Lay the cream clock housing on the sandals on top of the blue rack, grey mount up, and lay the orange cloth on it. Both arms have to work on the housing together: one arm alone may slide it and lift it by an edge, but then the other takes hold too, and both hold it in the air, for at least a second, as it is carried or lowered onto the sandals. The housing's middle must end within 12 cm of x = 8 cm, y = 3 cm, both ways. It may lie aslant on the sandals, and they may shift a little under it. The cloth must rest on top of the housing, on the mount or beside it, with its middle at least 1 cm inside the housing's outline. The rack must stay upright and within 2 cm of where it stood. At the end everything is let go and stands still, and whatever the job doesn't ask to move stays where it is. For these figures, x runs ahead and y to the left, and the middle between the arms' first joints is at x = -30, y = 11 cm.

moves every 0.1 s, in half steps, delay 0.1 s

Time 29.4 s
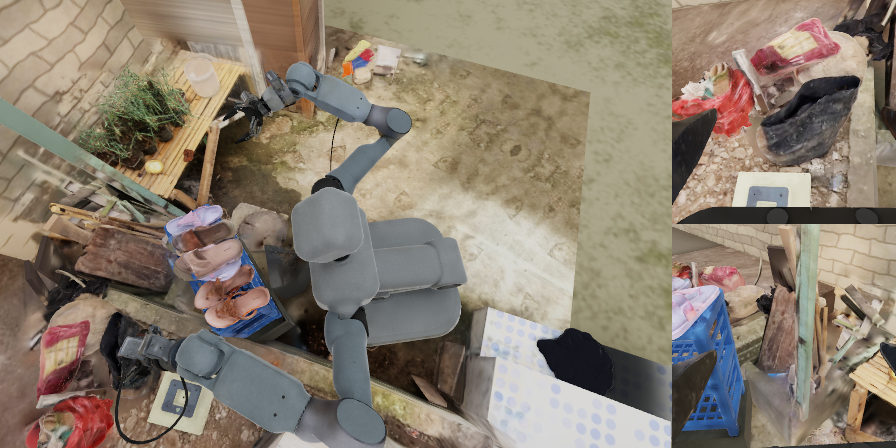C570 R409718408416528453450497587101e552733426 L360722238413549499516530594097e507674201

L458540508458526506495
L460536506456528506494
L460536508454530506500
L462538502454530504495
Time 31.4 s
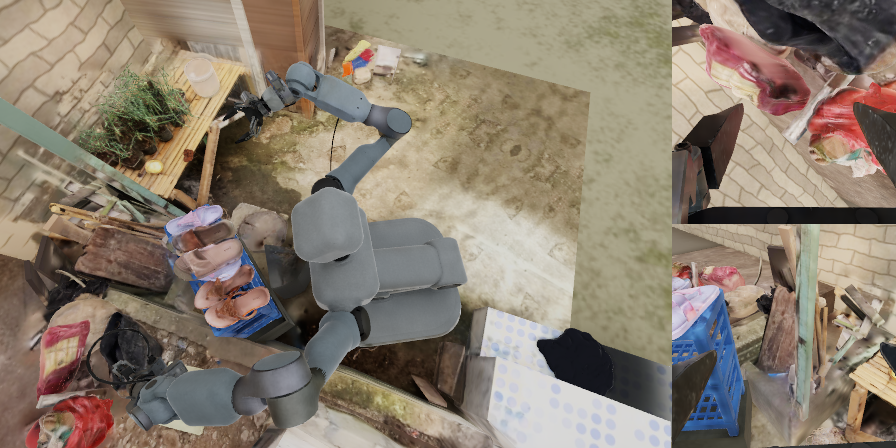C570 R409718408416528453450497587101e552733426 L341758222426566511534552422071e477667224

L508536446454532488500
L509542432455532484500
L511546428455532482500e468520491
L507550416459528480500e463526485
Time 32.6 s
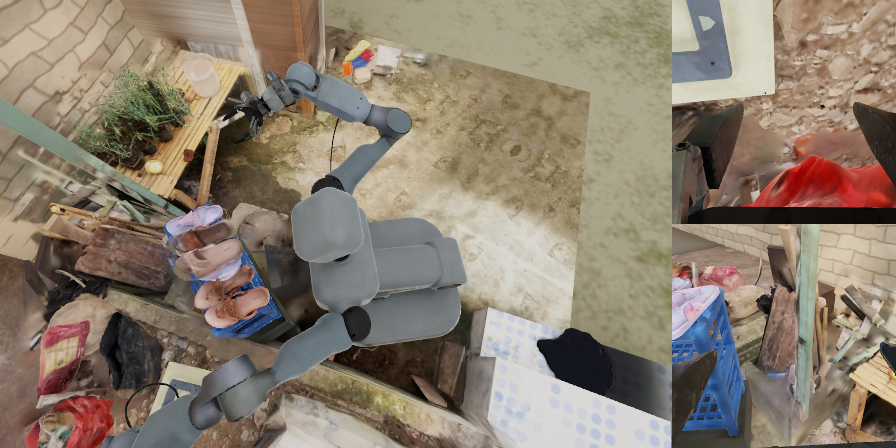C570 R409718408416528453450497587101e552733426 L353801172472595489480483404071e448690221

L503518476494502494500
L492494496
L496498500
hold
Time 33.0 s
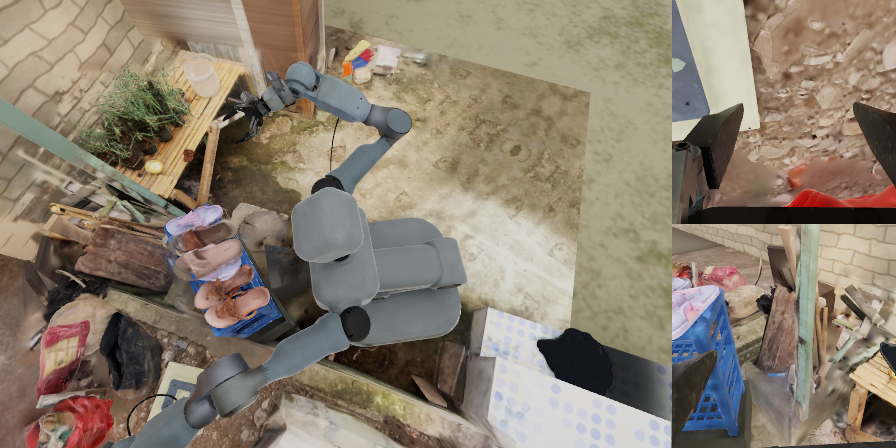C570 R409718408416528453450497587101e552733426 L353803169474596487479481404071e443695221

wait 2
L502534508502500500500
L503568514
L511590522506500498500
L513590523506500496500
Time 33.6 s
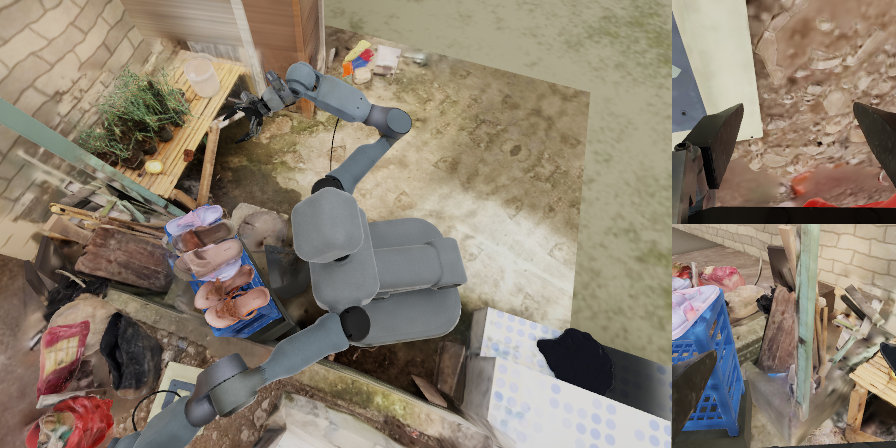C570 R409718408416528453450497587101e552733426 L353813171474596488479482404071e442698221

L511568528508500496500e484526503
L510550538510500496500
L514524547510502496500
L520512559512502496500
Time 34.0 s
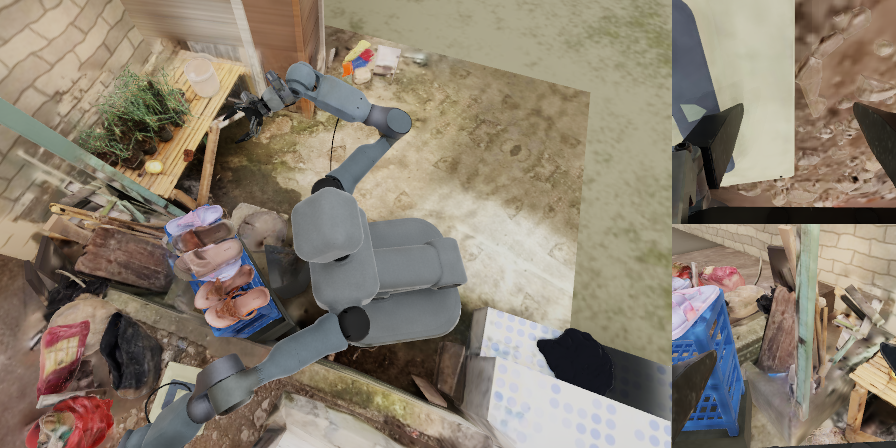C570 R409718408416528453450497587101e552733426 L356824177476597493478488403071e440701221

L519504571514500499500
L523506577516500497500
L516504561514504497500
L506502546510506498500
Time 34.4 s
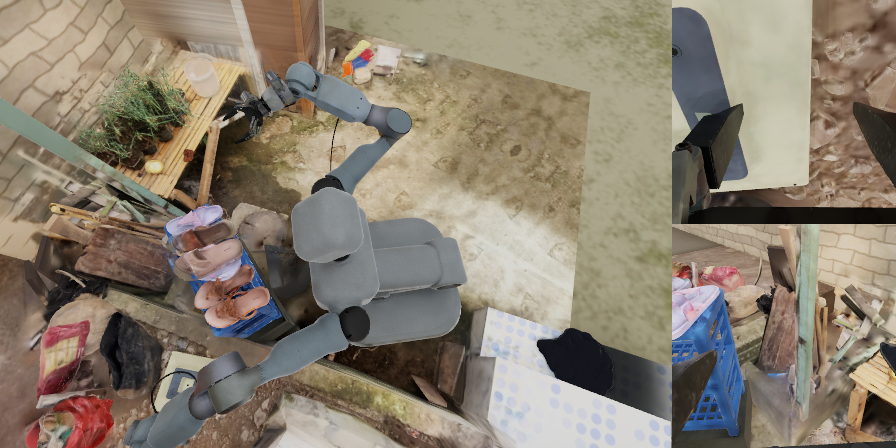C570 R409718408416528453450497587101e552733426 L359825190478598503477498403071e441699222

L501500526
L503502520
L505504514
L505504514
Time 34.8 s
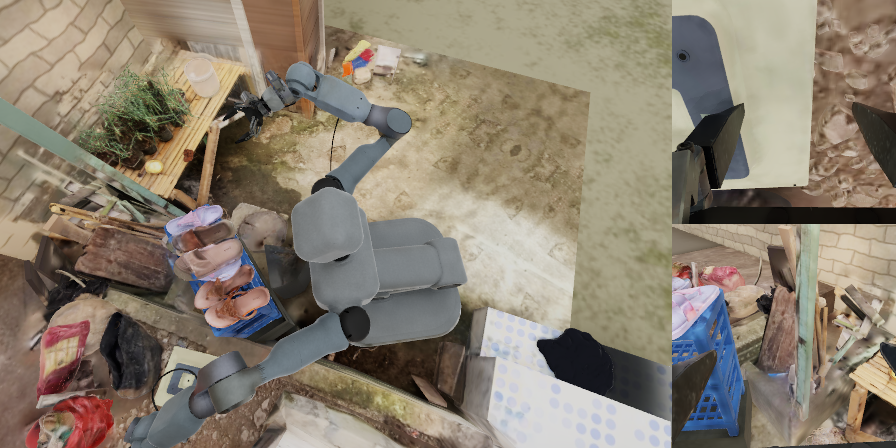C570 R409718408416528453450497587101e552733426 L359824191477597504476498403069e441698222

L505504514
L504504512
L504504512
L504504512
L504504512
L504504512
L506504512
L506504512
L504504512
L505496514504496498500
L507486518506492496500
L505470520506494496500
L503458522508500498500
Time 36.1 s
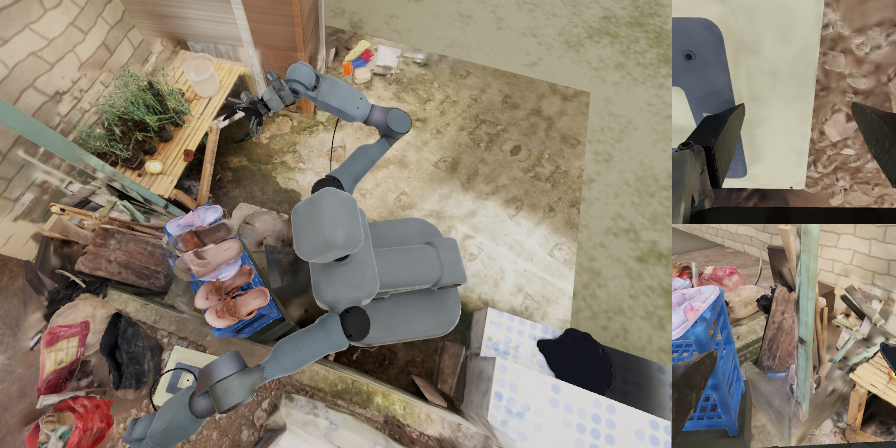C570 R409718408416528453450497587101e552733426 L359821192478598504480500402069e442696223

L505448526508502498500
L507446528508500498500
L509444534508500498500
L510442538508500498500
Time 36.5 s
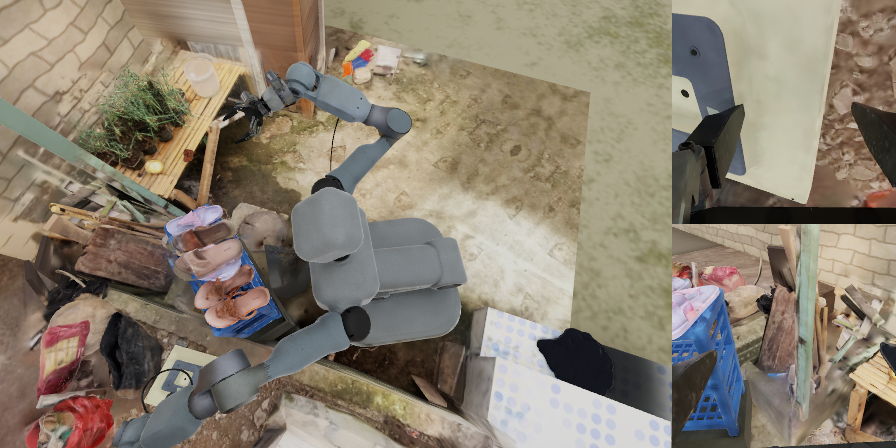C570 R409718408416528453450497587101e552733426 L360810196479597509479504402069e446690224

L512446547508500498500
L512450549508500496500
L514456553508500496500e513470531
L514462555506500498500e515470533
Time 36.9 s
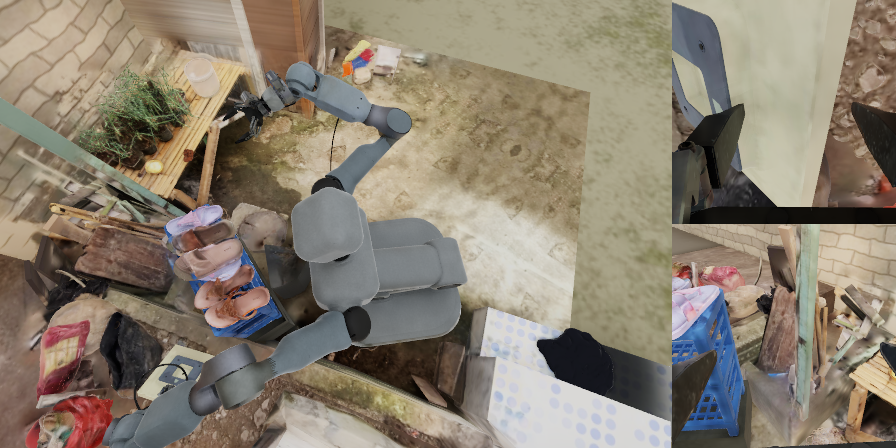C570 R409718408416528453450497587101e552733426 L362799205480597513480509403069e450684228

L516468557504500498496
L518472559
L518478559502500498488
L518484557502500498490
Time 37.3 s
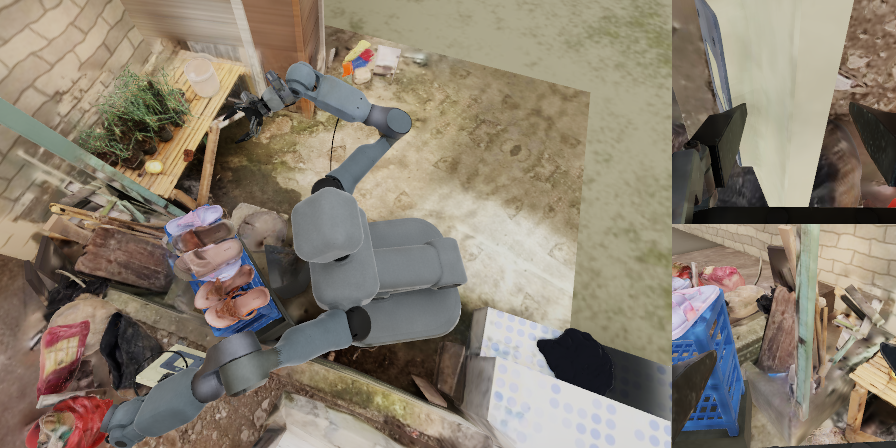C570 R409718408416528453450497587101e552733426 L364792216480597515480511403063e453678234

L516490549502500500483
L514492543502502500488
L513496535502502498479
L511500528500500498484
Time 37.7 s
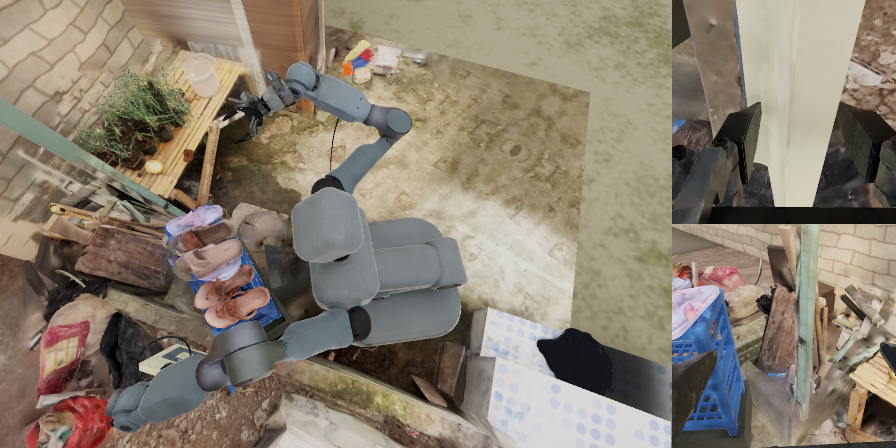C570 R409718408416528453450497587101e552733426 L366789224480597516479512403043e456674238

L507502514500500498460e508496494
L506504506500500498465e506498488
L500500500500500500477
L500500500500500500480
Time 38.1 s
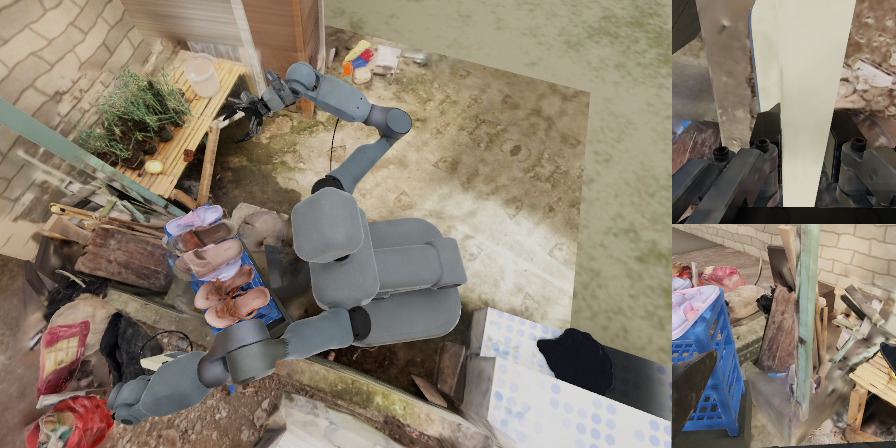C570 R409718408416528453450497587101e552733426 L367789226480597516479512403020e457673239

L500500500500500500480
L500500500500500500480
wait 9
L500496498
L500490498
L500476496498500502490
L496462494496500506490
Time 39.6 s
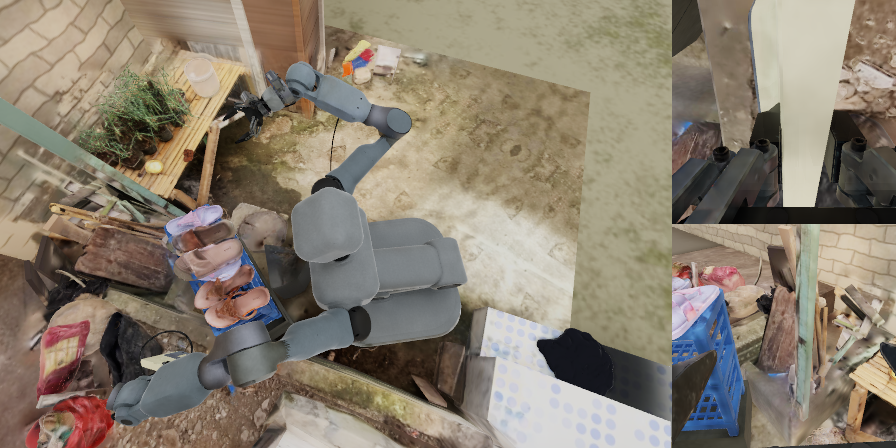C570 R409718408416528453450497587101e552733426 L367788226481597516479512403020e459672238

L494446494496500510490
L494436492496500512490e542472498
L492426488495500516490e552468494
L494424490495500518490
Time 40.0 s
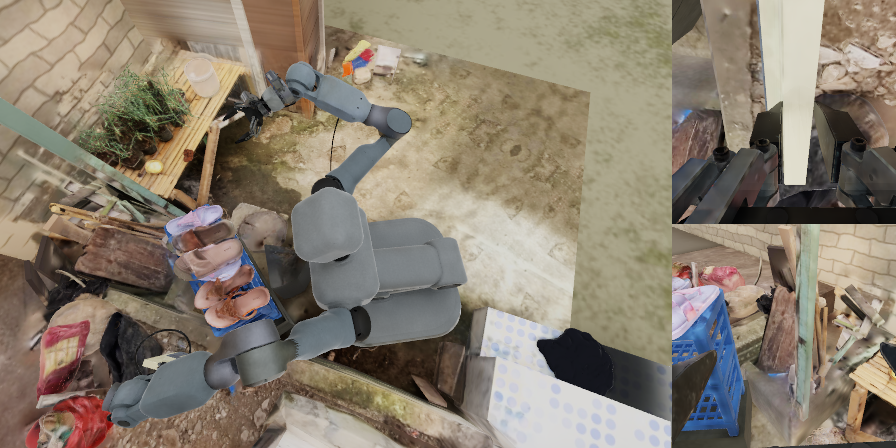C570 R409718408416528453450497587101e552733426 L366776225473595514478508403008e464668238

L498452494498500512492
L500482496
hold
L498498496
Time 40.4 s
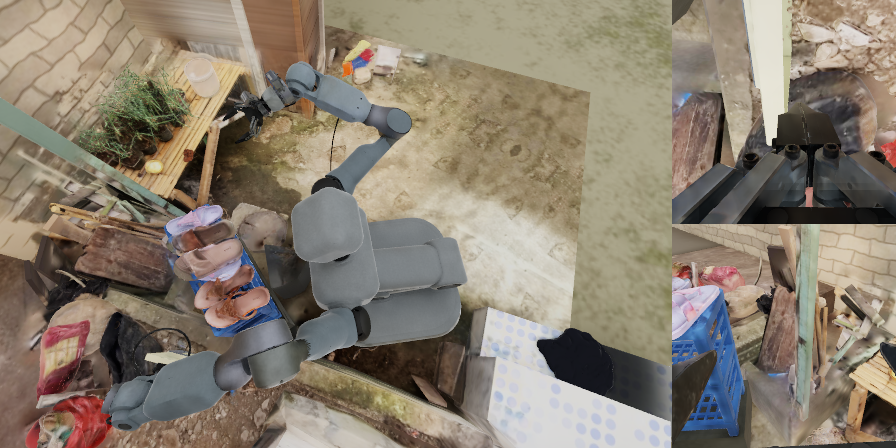C570 R409718408416528453450497587101e552733426 L366771225469594513478506403000e470665238

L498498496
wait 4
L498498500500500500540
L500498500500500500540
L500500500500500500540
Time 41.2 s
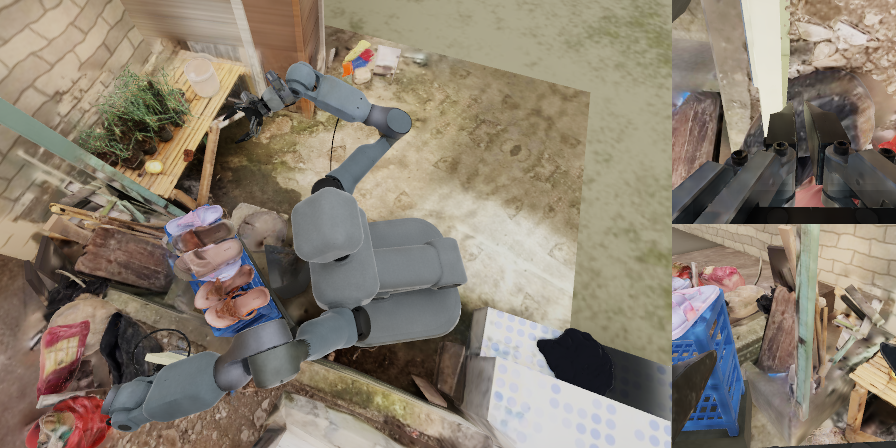C570 R409718408416528453450497587101e552733426 L366770224468594512478506403028e470665238

L502502500500500500540
L502502500500500500530
L502502500500500498517
L502500502500500498505
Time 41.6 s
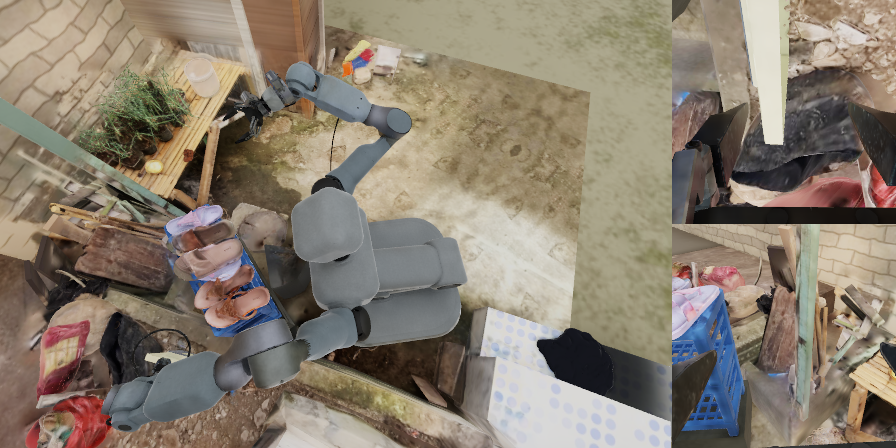C570 R409718408416528453450497587101e552733426 L366770224468594513478506403069e470665238

hold
hold
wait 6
L515524521496504488491
L532546539493506476491
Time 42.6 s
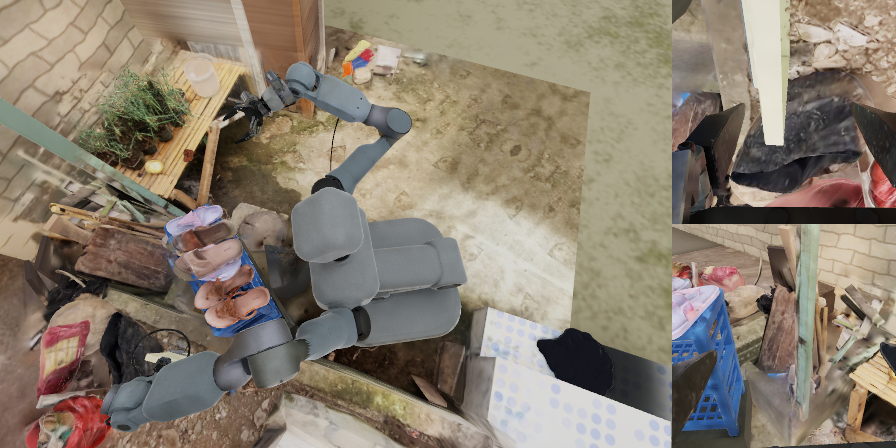C570 R409718408416528453450497587101e552733426 L368772225472595511478505403067e468666240

L521562535495504482493
L504564510
L504562498
L506556500e487514473
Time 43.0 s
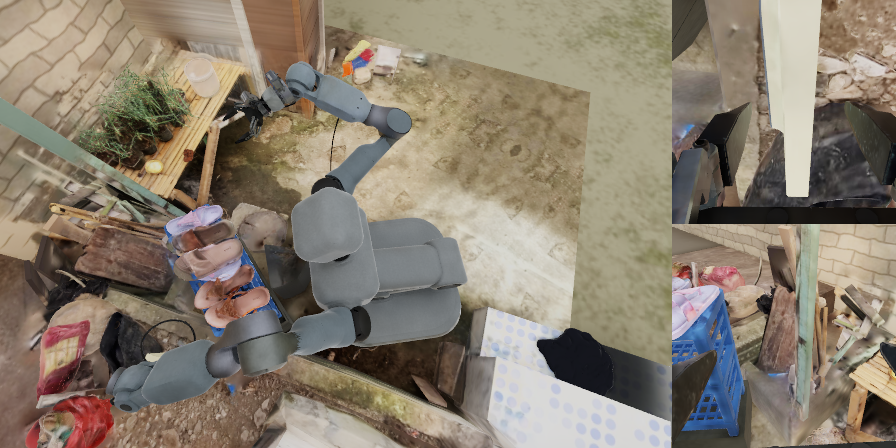C570 R409718408416528453450497587101e552733426 L370784229480598509476504403061e463668242

L504540500500500500479e495510468
L502528504502500500479
L500512504502502500460
L500506500502500500460
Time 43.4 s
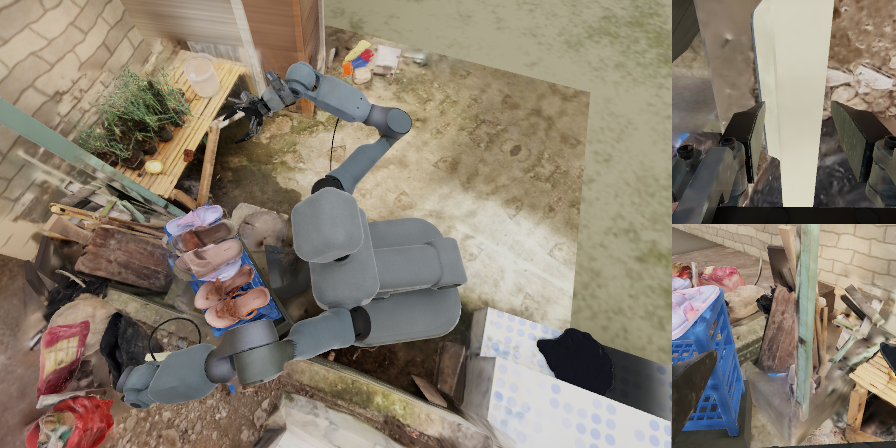C570 R409718408416528453450497587101e552733426 L371790229480598509476504403033e461670239

L498500502502500502468
L500502506502500500481
L500500504502500500481
L500500504502500500480
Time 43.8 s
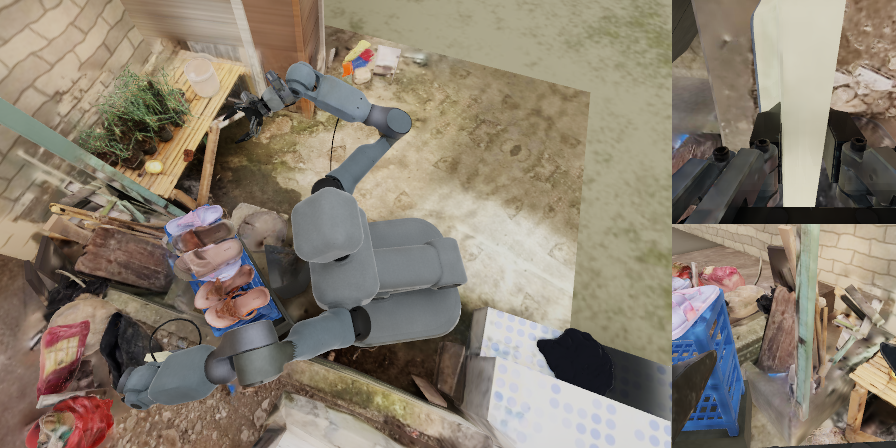C570 R409718408416528453450497587101e552733426 L370790229480598510476505403020e462670238

L500502504
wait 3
L500496502
L500490502
L500476500498500504490
L496462494496500506490
L494444494496500510490e538478496
L494436490496500512490e546474494
